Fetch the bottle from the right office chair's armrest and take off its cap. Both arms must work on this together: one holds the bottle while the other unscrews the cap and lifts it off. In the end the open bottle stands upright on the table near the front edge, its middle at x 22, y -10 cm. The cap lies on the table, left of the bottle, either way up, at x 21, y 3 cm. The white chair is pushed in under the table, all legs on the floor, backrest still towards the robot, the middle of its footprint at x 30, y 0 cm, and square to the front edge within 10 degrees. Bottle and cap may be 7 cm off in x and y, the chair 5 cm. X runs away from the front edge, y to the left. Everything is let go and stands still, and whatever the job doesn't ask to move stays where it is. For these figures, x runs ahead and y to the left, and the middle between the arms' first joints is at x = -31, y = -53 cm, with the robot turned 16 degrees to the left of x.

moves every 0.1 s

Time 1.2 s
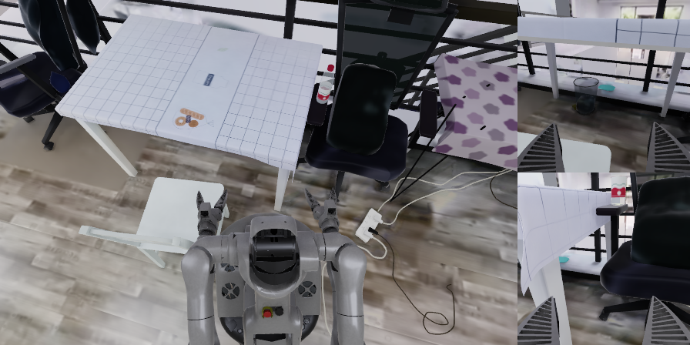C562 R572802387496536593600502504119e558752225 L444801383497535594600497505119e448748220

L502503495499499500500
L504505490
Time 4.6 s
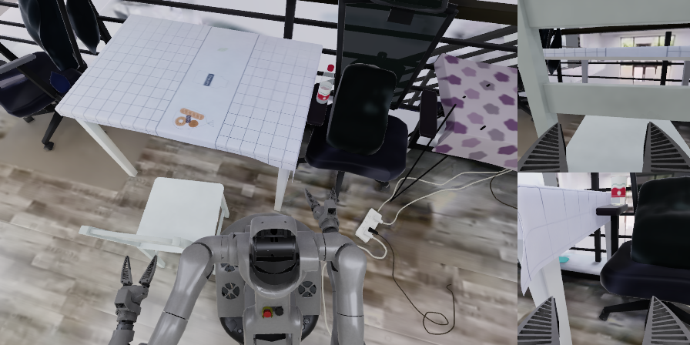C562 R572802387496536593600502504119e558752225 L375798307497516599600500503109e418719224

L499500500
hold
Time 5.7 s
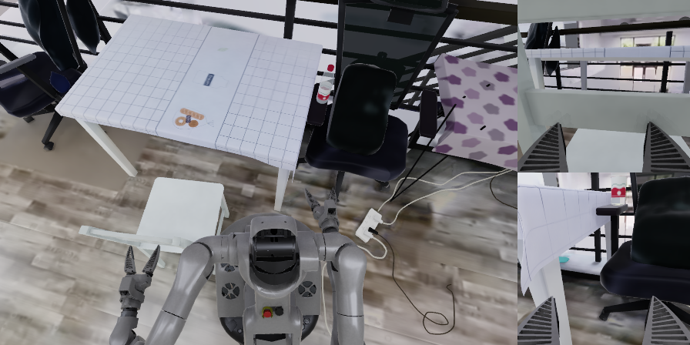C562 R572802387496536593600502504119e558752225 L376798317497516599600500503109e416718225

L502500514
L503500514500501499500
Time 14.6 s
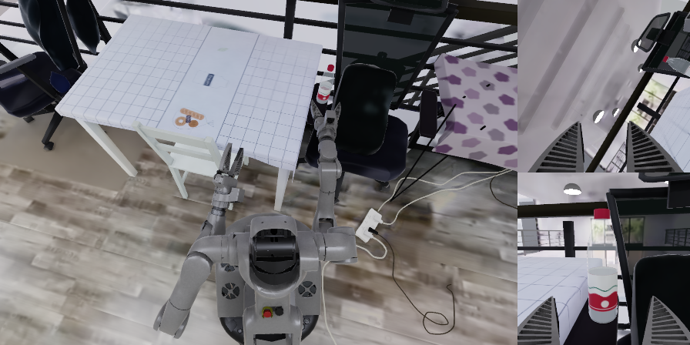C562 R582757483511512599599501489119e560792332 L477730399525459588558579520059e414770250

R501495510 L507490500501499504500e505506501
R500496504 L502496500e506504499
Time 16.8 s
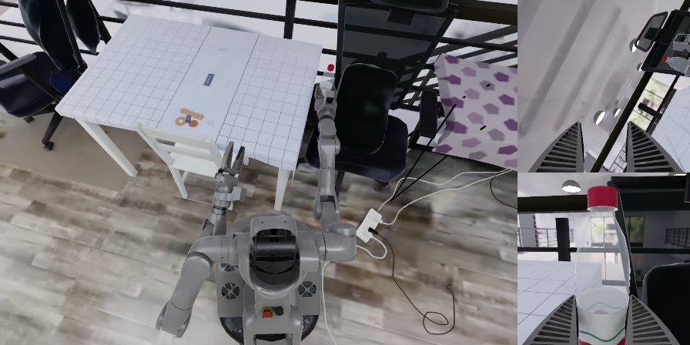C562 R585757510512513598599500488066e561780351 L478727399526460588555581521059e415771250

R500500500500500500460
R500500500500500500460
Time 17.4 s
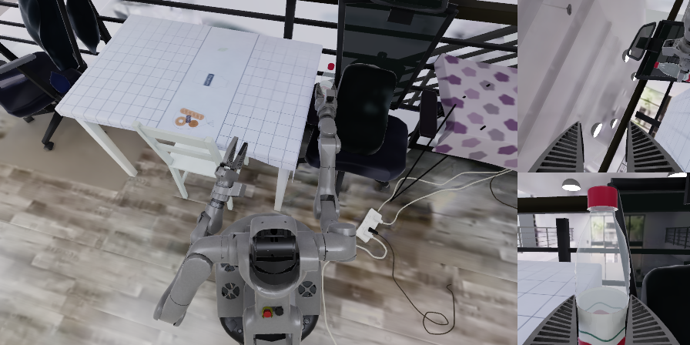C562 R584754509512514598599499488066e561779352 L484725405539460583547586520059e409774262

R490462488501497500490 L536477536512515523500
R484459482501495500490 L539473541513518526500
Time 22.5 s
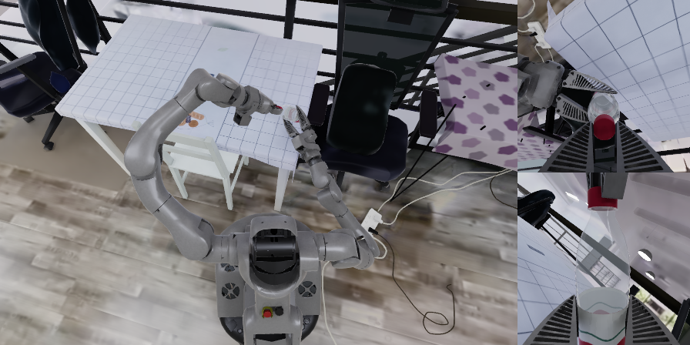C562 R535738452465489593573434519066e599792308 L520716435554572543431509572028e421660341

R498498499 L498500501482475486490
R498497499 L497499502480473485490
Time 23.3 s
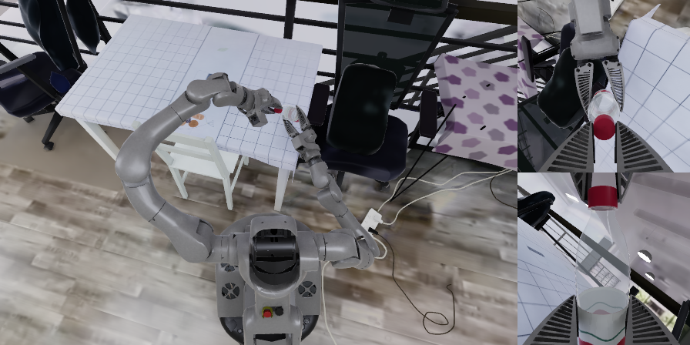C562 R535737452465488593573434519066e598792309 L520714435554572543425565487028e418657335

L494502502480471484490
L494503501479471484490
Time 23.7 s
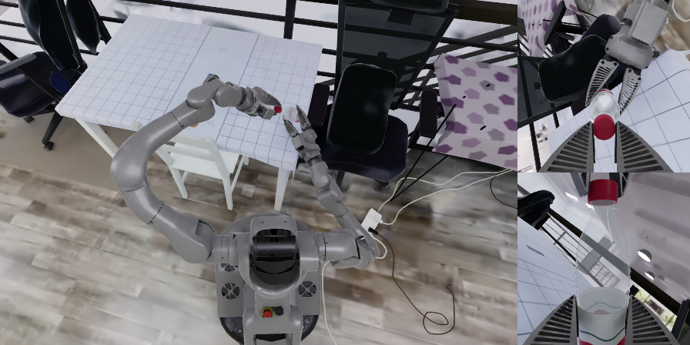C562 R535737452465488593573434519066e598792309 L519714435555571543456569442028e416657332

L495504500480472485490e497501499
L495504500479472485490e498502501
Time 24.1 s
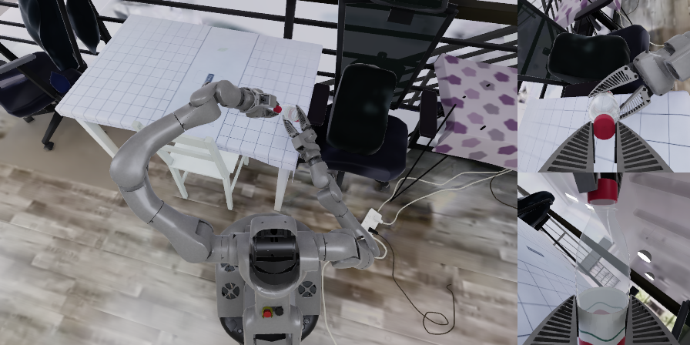C562 R535737452465488593573434519066e598792309 L518714434555571544499553415028e416656332

L495506500479472486490
L495505499479472486490
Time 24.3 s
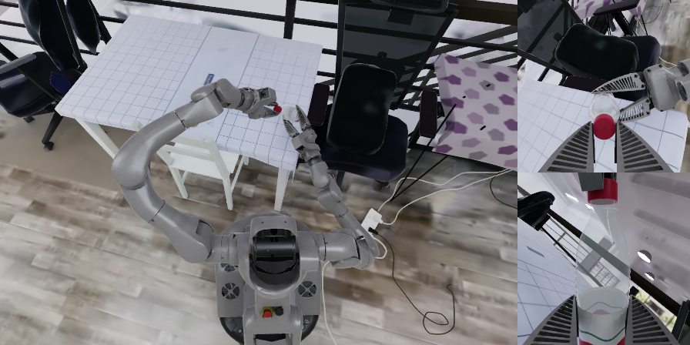C562 R535737452465488593573434519066e598792309 L518714434555571544522539410028e417656332

L495505499479472486490e503505510
L495505499481476488490e502505510
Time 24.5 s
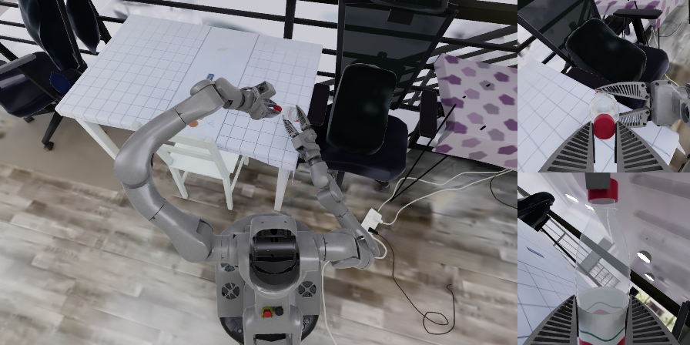C562 R535737451465488593573434519066e598792309 L518714433554571545543523412028e418656334

R500503501 L495507500483479489490
R501502501 L494503498491488494490
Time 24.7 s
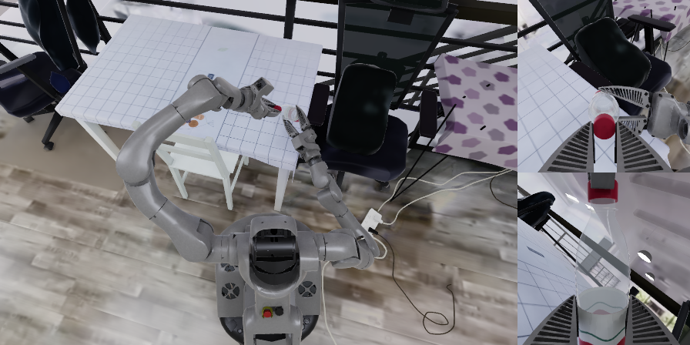C562 R535737451465488593573434519066e598792309 L517714433554571545554511417028e419657335

L492500497497496499490
L491498496
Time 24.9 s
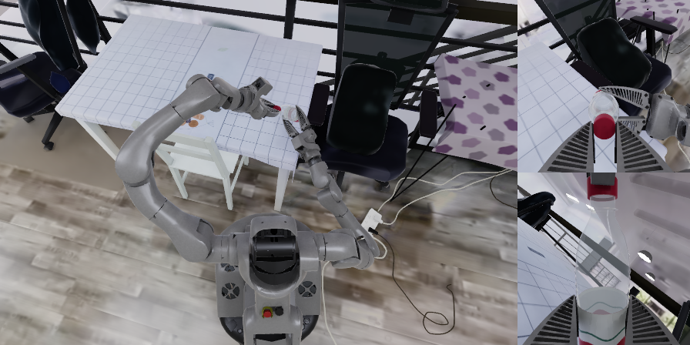C562 R535737451465488593573434519066e598792309 L517713433554571545556509418028e418657334

L491497495
L493499497
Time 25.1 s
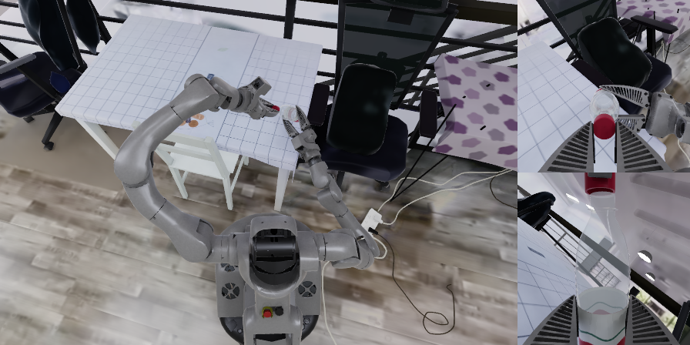C562 R535737451465488593573434519066e598792309 L515713432554572545556509418028e418656334

L496500498e502496495
L497501498e502496496
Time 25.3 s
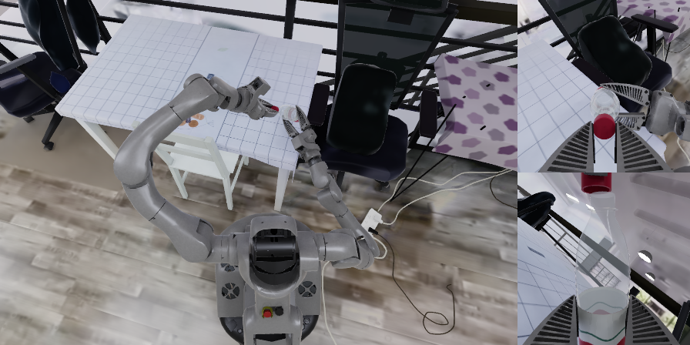C562 R535737451465488593573434519066e598792309 L515713432553572545556509418028e418656333

hold
hold
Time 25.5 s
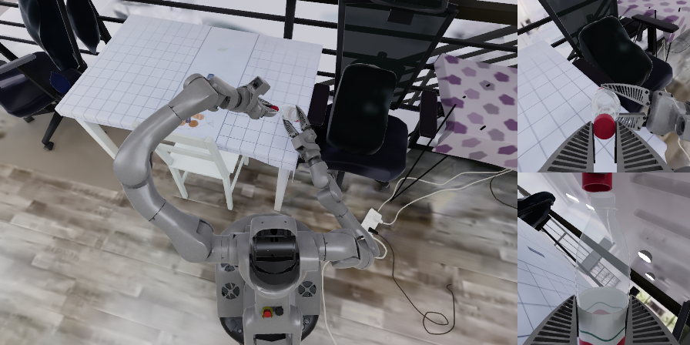C562 R535737451465488593573434519066e598792309 L514713432553572545556509418028e418656333

hold
hold
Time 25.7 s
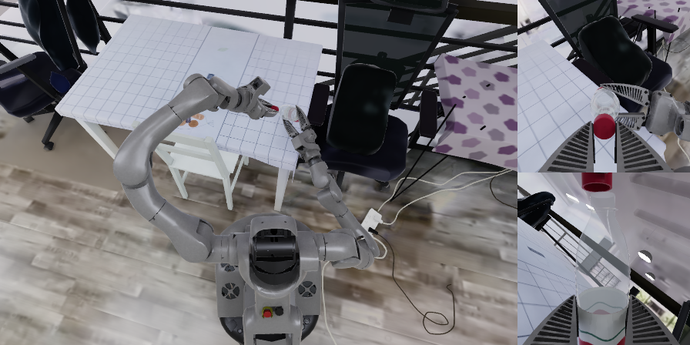C562 R535737451465488593573434519066e598792309 L514713432553572545556509418028e418656333

hold
hold
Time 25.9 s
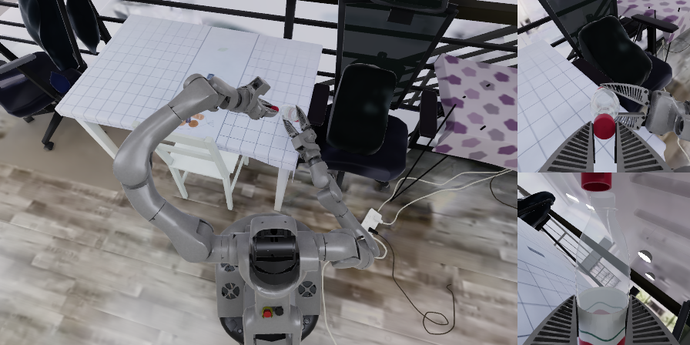C562 R535737451465488593573434519066e598792309 L514713432553572545556509418028e418656333

hold
L498498499
L495495498
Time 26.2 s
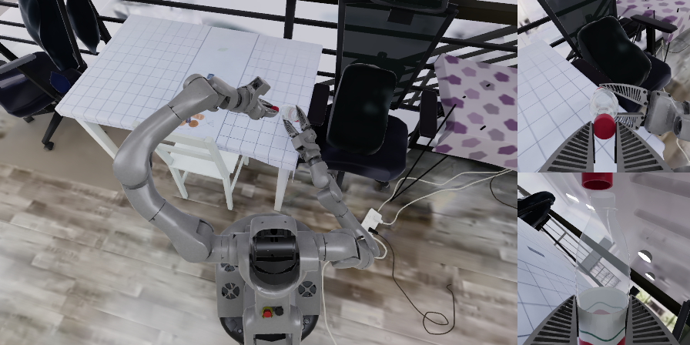C562 R535737452465488593573434519066e598792309 L515712431554572544556509418028e418655332

L482491499500500502490
R500500500 L469489502501499505490
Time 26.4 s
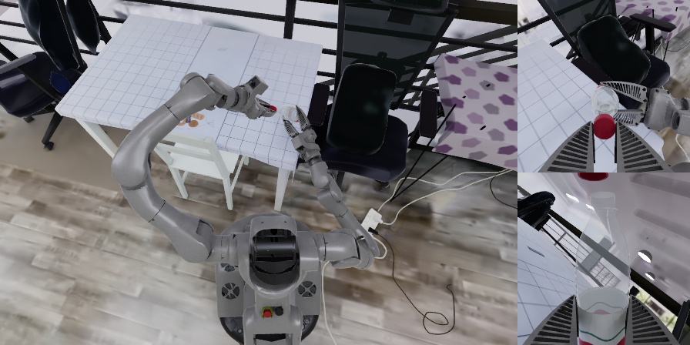C562 R535737452465488593573434519066e598792309 L511711431553573544556510417028e417655331

R494500500499499501490 L454488508501498507490
R488499501497498503490 L444489512501498508490
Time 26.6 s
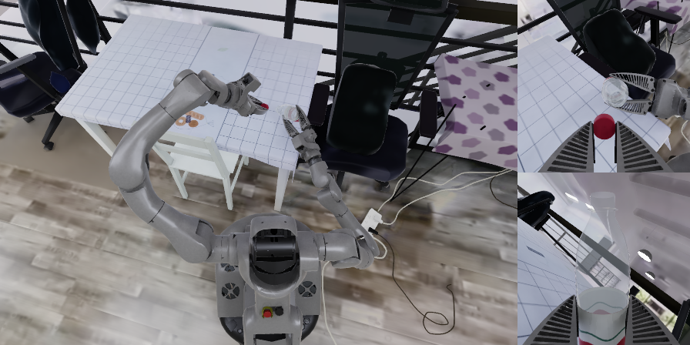C562 R534737452465489593574435520066e598793310 L501708432548575545555513418028e417655329

R474499501493495506490 L438491515501498509490
R465495501491494509490 L437493516500498509490e501493488
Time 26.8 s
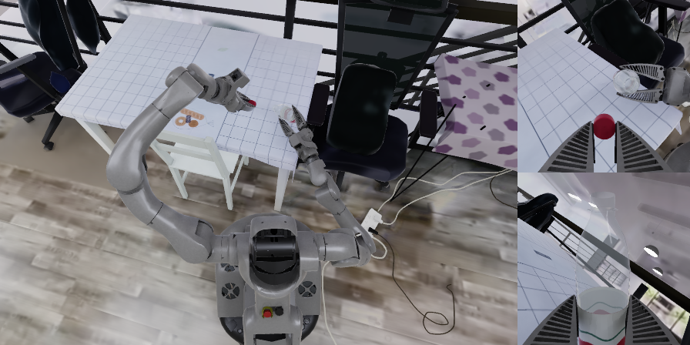C562 R529738452462493592576440527066e594793314 L488708435543579545555517418028e416655328

R458491502489493511490 L437497516500498509490e502493490
R453489502487492513490 L441494517502499509490
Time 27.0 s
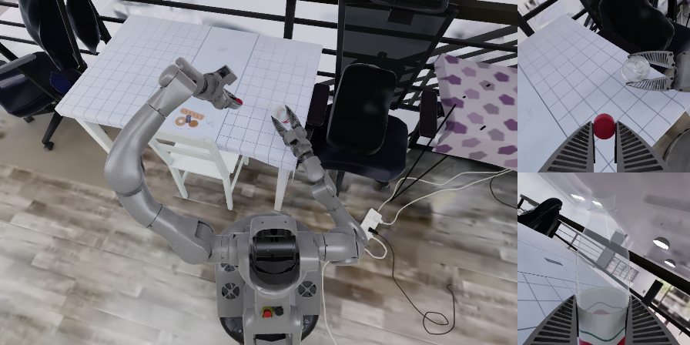C562 R520738453458499591579449536066e587793322 L476708438537581545555520419028e416653326

R451487502487492513490 L444507516501499508490
R451487502488491513490 L445518517500500508490
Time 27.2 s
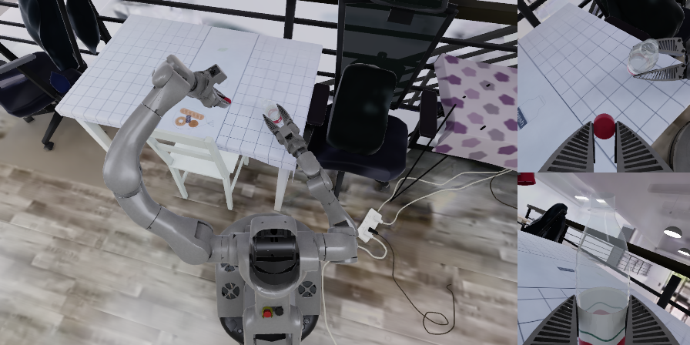C562 R511737453453504588580460545066e579792330 L464711441532584545553524419028e415654326

R451489503487491513490 L446527516498501508490
R450490502487491513490 L448532516498501507490
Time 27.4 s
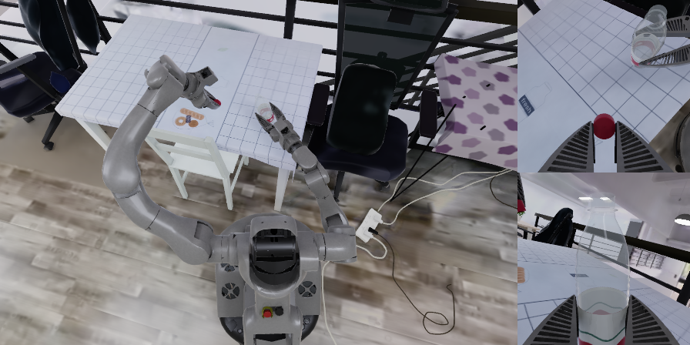C562 R505736454449507586581469550066e572791336 L456715443528585544552525418028e415655327

R448491501488491512490 L448536516498501507490
R447493501490491510490 L447538516498501507490
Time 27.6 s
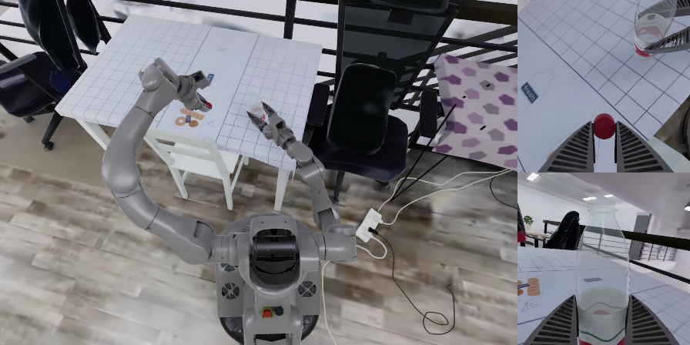C562 R493735455443511581579483559066e560787341 L443724446523588542549527417028e412658329

R446495501493491507490 L447538516497501508490
R445497501495491505490 L446538516497501508490
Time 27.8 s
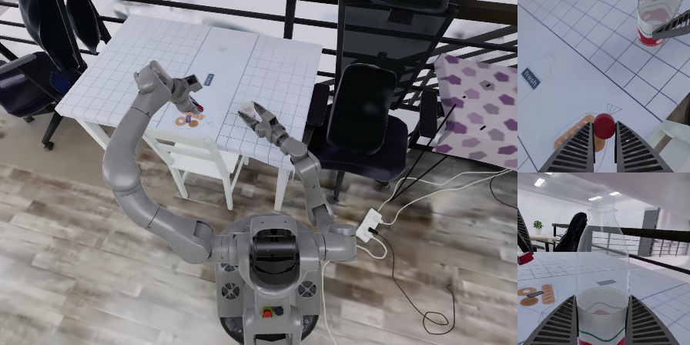C562 R483735455438513577576489564066e554784344 L432731449518590540547527416028e411660332

R445498502496491504490 L447538517497501508490
R446498502498490503490 L447539516497501507490
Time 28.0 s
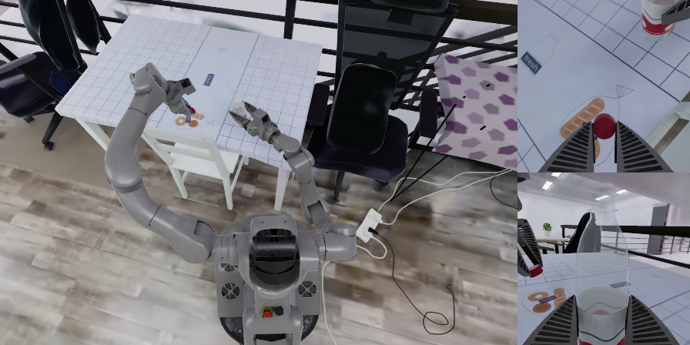C562 R472735456433514573573493568066e550782345 L422738452514592538545528415028e411663336

R446498501499490503490 L454538515498501506490
R446498501498491503490 L461537514498501506490
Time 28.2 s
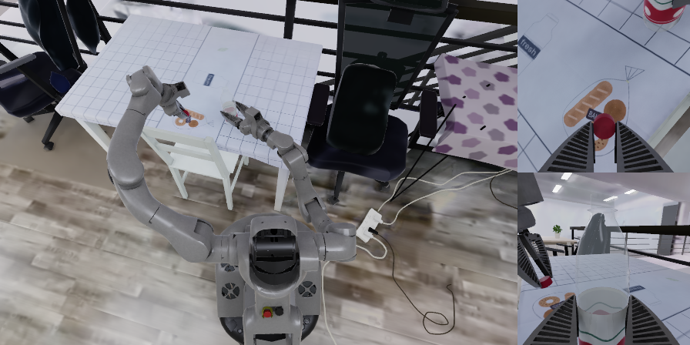C562 R462736457428514568569495573066e547780347 L413746455511593536543528414028e411666339

R448499500498491503490 L474533513499500504490
R450499500499491502490e491488509 L484531512499499503490
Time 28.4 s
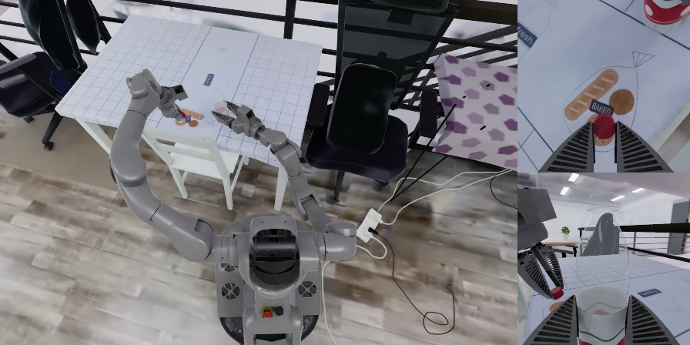C562 R452737457424514564564498577066e544777348 L409752457509593535542529414028e411669342

R459504500500493502490e495492507 L492526509
R470507502500496501490 L497521508
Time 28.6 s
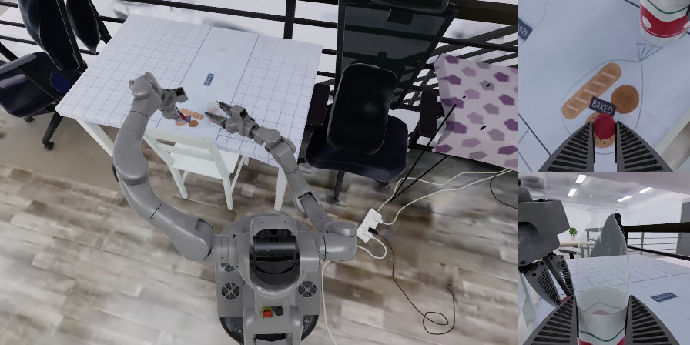C562 R445738457422513561561499579066e543776349 L408757458508593535542528414028e411671344

R480511501 L499514506
R486510500 L500509505
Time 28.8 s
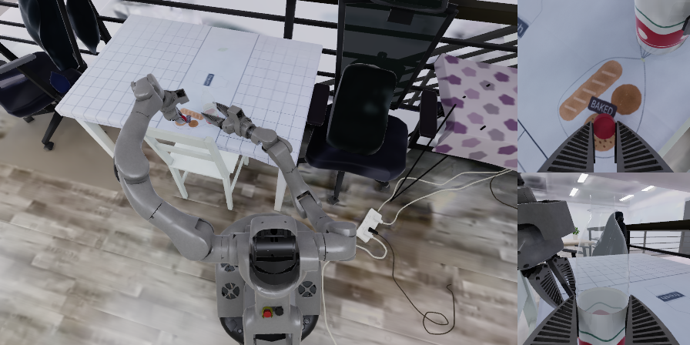C562 R442740458421513560560499580066e542776349 L408759459508594534542528414028e411671345

R492508499 L500504504
R494508499 L500502503
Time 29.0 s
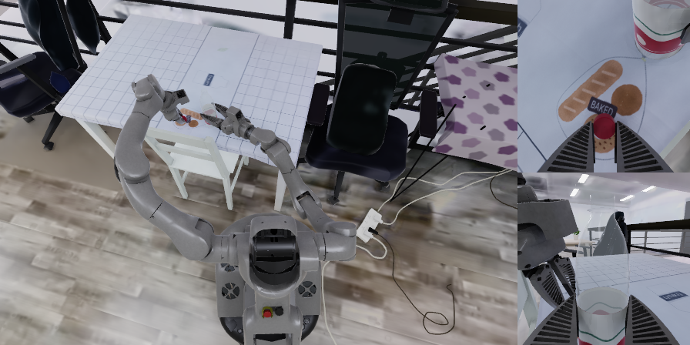C562 R441741458421513560560499580066e542776349 L408760459508594534542528414028e411672346

R496505499e505502500 L500500502
R498503499e505502501 L499500502e505496501
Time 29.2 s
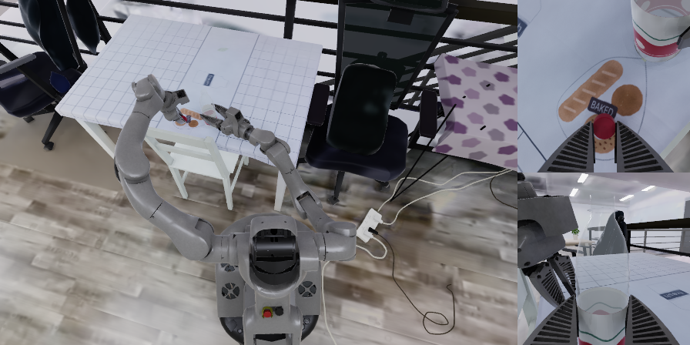C562 R440743458421513560560500580066e543776349 L408761459508594534542528414028e412672346

R499500498 L499500502e505496501
R498498498 L499495504
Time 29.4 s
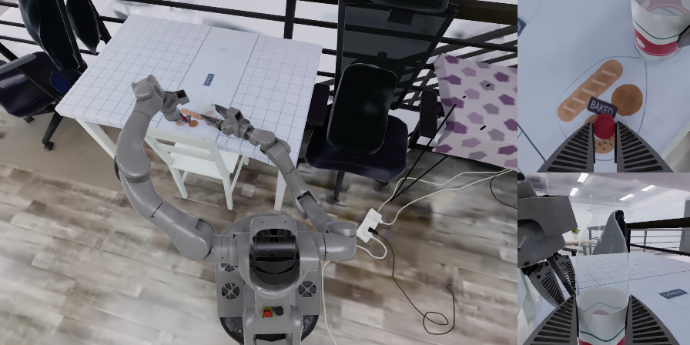C562 R440743458421513560560499580066e543777349 L408760460508593535542528414028e412671346

R498498498 L500498502
R498498498 L497502500
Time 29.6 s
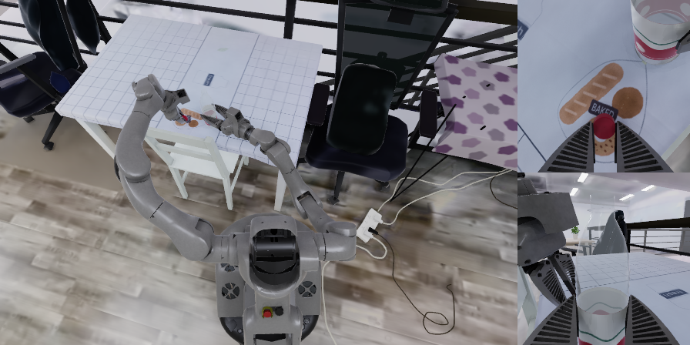C562 R440743458421513560560499580066e543777349 L408760460508593535542529414028e412671346

R498498498 L497502500
R498499498
